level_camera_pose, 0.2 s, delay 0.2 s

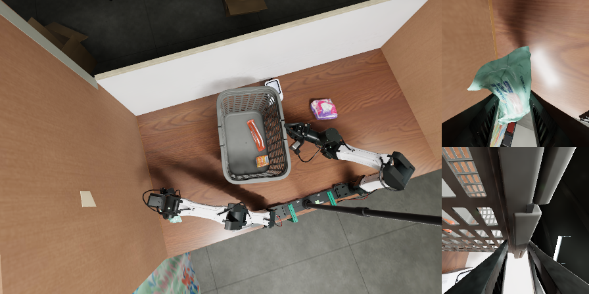R 302 906 306, -94 -7 34, 5 -100 -7, 27. L -235 1054 -83, -22 94 -27, 89 30 33, 45. Camera 1190, 0 97 22, 100 0 0
R575726326406493534505400493027 L441764229478594473589530533045

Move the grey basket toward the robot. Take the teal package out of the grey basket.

R600729330401495512505400500000 L442789227489596475592519535001
